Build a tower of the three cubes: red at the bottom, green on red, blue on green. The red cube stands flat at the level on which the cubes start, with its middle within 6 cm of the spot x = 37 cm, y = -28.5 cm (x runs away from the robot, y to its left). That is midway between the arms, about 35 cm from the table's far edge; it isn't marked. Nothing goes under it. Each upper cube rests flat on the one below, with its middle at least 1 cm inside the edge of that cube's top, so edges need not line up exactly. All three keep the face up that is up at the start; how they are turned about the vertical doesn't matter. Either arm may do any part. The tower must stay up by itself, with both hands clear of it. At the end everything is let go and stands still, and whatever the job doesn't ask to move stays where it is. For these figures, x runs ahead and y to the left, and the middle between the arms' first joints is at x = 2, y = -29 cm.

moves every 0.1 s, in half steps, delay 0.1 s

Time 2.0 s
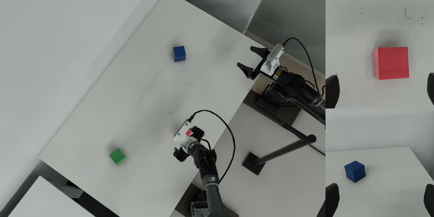C573 R580819399423516561563506578089 L519836318474588540561482577089

L515518507479494512500
L507512500482494512500
L502508496484494511500
L497504492486494512500
L495502489486494512500
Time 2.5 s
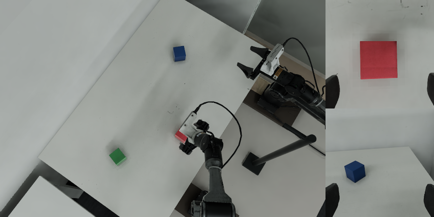C573 R580819399423516561563506578089 L524841324471590532560491579089

L492500488486496512500
L492498488486496512500
L491498487486496512500
L489494484489496512500
L485490479491496511500
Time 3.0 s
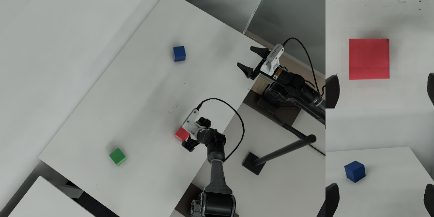C573 R580819399423516561563506578089 L526844326470591528560495580089

L483486475491496511500
L481486476491496511500
L481486476491496511500
L481486476492496510500
L484488477494496509500
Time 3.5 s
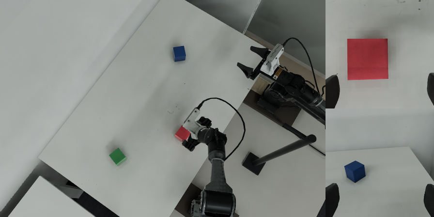C573 R580819399423516561563506578089 L526844326469591528560496580089

L488490482495496506500
L491494487496496505500
L494498492
L498498497
hold
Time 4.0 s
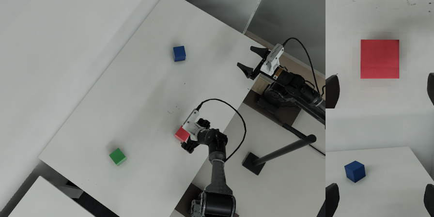C573 R580819399423516561563506578089 L525843324465590525558501581089

hold
hold
L495516503
L487532506500502500500
L482550510
L480560509
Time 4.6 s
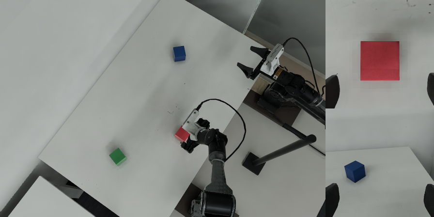C573 R580819399423516561563506578089 L524844325465590525559501581089

L482558510
L487540506
L491534504
L489532502
L491534501
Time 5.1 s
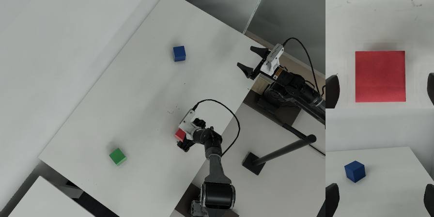C573 R580819399423516561563506578089 L521851327464590525559501580089

L492532498
L492528498
L492526498
L492526498
L493524497
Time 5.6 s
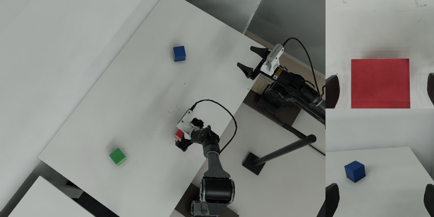C573 R580819399423516561563506578089 L519855328464590526560501580089

L497520495
L498514494
L499512491
L499512491
L499510491
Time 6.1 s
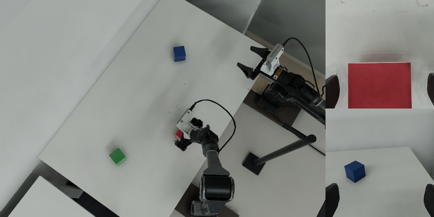C573 R580819399423516561563506578089 L519857328464590526560501580089

L498508494
L499504496
L501504497
hold
hold
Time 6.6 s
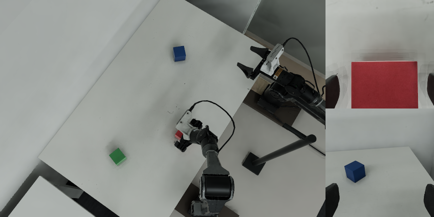C573 R580819399423516561563506578089 L519858328465590525559501580089

hold
hold
L500500500499502498460
L500500500499502498460
L500500500500502500460
L501498502500502500460
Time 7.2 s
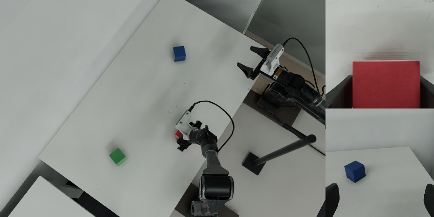C573 R580819399423516561563506578089 L519858327465591524559501580052

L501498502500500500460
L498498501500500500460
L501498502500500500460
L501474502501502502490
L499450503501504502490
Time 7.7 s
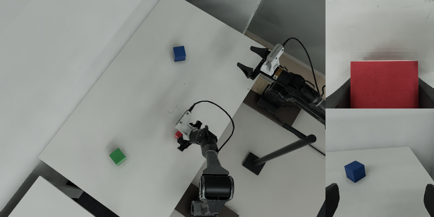C573 R580819399423516561563506578089 L519858327466591524560501580048

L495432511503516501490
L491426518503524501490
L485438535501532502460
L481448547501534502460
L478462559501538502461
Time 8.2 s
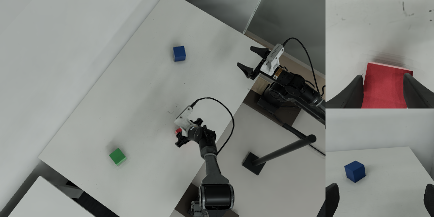C573 R580819399423516561563506578089 L517848330469591528570502572029

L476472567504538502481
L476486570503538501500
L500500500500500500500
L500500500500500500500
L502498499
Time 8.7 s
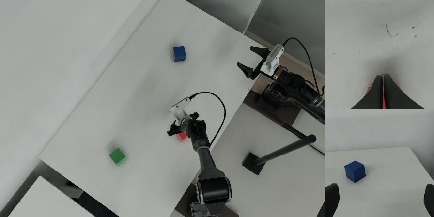C573 R580819399423516561563506578089 L513846337474592530581504558000

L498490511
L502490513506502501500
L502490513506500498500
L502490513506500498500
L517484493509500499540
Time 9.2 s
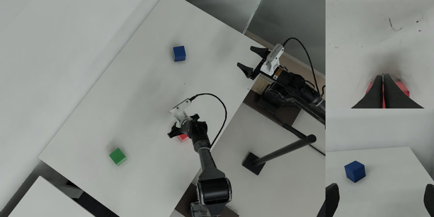C573 R580819399423516561563506578089 L513846336474592529581505558000

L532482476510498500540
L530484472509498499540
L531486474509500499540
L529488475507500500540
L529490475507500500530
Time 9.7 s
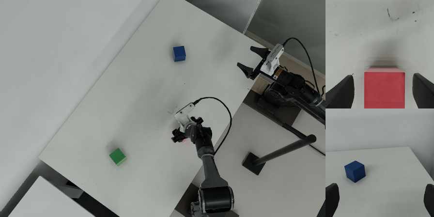C573 R580819399423516561563506578089 L517844331474591531580502560066

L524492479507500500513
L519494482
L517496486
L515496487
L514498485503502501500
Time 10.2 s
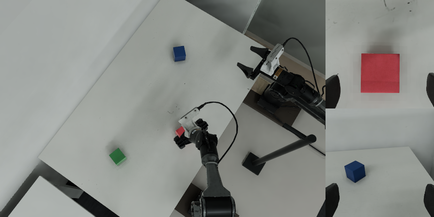C573 R580819399423516561563506578089 L521842327474590534580500560087

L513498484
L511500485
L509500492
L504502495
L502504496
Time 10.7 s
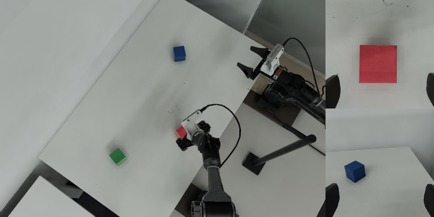C573 R580819399423516561563506578089 L523841325475590535580499560087

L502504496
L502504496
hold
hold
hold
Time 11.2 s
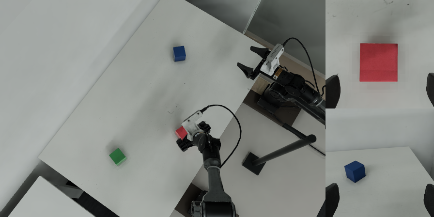C573 R580819399423516561563506578089 L524842325474590535580500560087

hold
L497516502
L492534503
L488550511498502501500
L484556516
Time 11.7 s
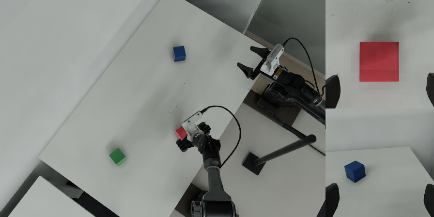C573 R580819399423516561563506578089 L524844324474590535581500559087

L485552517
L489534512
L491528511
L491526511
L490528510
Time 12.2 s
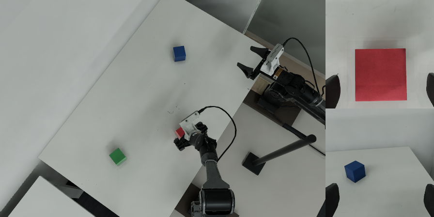C573 R580819399423516561563506578089 L522852327474590535581501558087

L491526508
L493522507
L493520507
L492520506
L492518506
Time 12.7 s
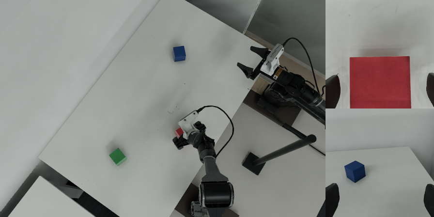C573 R580819399423516561563507578089 L521856329474590535582501558087

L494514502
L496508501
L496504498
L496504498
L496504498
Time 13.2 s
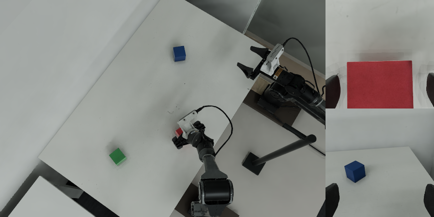C573 R580819399423516561563507578089 L520858329474590535582501558087

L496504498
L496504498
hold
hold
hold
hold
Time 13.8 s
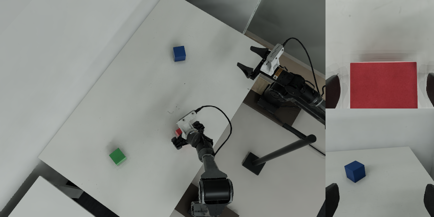C573 R580819399423516561563507578089 L519858329474590535581501558087

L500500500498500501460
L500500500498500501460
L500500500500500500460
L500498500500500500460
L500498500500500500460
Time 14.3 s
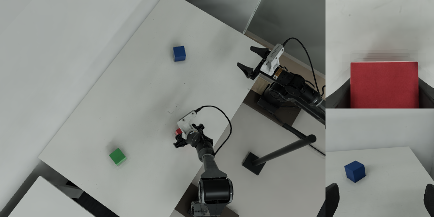C573 R580819399423516561563507578089 L519858329474590535581501558048

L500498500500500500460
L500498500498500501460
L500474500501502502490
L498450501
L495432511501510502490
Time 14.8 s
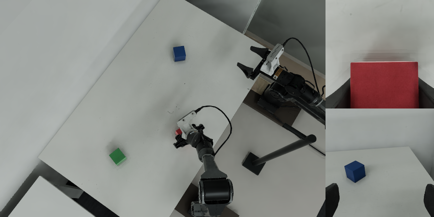C573 R580819399423516561563507578089 L519857328474590534581502558048

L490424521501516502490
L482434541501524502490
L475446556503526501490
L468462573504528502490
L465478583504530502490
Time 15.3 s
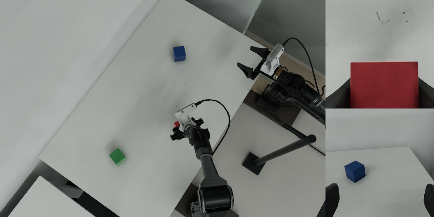C573 R580819399423516561563507578089 L516845335478590537588502548048

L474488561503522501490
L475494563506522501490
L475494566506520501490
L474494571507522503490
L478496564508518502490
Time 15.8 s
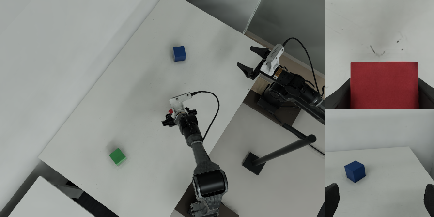C573 R580819399423516561563507578089 L511846346484591538594503533048

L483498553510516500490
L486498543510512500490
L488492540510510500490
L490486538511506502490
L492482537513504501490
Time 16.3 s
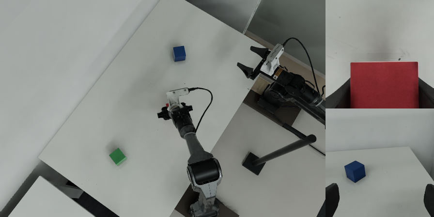C573 R580819399423516561563507578089 L508851353489592537598502522048

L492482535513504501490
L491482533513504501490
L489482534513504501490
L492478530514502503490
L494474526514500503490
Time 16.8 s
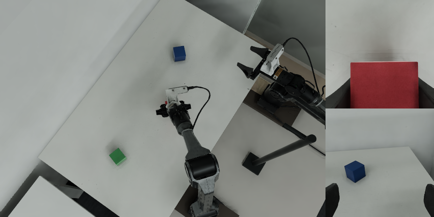C573 R580819399423516561563507578089 L507853356492592538598502518048

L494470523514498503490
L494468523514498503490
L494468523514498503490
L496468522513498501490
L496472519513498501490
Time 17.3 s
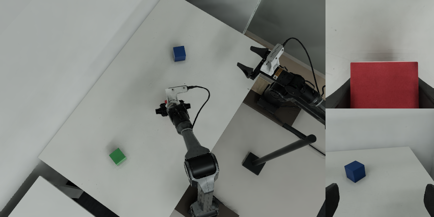C573 R580819399423516561563507578089 L506853357491592539598502517048

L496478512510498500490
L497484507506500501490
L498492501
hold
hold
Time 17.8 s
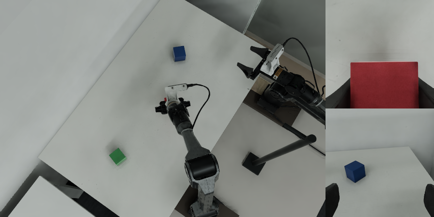C573 R580819399423516561563507578089 L506850359491590543598501518048

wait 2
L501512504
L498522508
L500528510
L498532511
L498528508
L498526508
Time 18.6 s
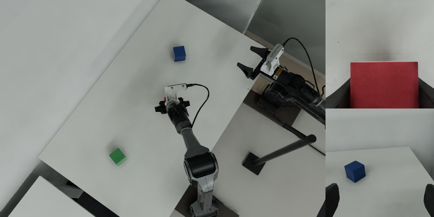C573 R580819399423516561563507578089 L506853360491590543598501518048

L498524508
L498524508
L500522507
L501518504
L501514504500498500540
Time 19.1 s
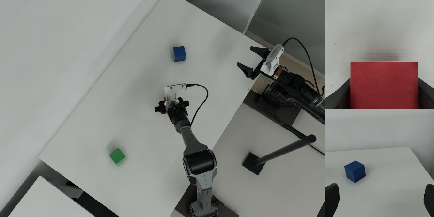C573 R580819399423516561563507578089 L505856361491590543598501518048

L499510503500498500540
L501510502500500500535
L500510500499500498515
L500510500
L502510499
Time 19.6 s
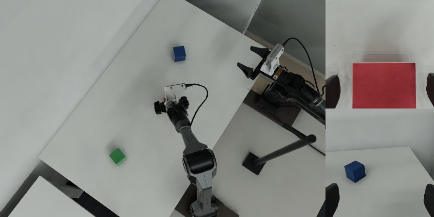C573 R580819399423516561563507578089 L505857361491590543598501519087

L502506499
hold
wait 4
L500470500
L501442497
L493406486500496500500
